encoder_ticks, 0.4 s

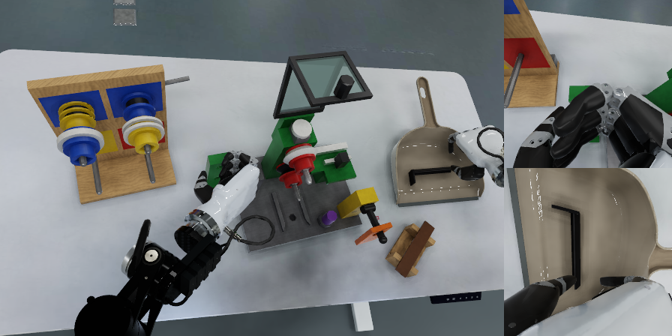R joints 41 -41 12 52 -114 -12 -14, 475 -429 67, 25 6 -97, 96 10 25, 28, tips -33 99 196, -38 152 215, -44 110 161, -64 116 153, -85 122 146. L joints -8 10 -56 -89 -130 8 -10, 415 116 122, 66 14 -74, 20 -98 0, 60, tips 39 96 193, 41 186 204, 46 120 151, 68 124 144, 89 128 137. Camera 146 195 762, 39 -19 -90, -7 -98 18
2518,1585,2181,2642,756,1907,1894,28,-33,99,196,-38,152,215,-44,110,161,-64,116,153,-85,122,146,1957,2159,1415,1037,572,2145,1929,60,39,96,193,41,186,204,46,120,151,68,124,144,89,128,137

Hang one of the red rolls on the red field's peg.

2518,1585,2181,2642,756,1907,1894,32,-33,99,196,-38,151,215,-44,110,161,-64,116,153,-85,122,146,1972,2081,1563,1005,643,1982,1960,58,39,97,193,41,186,204,46,120,151,68,124,144,89,128,137
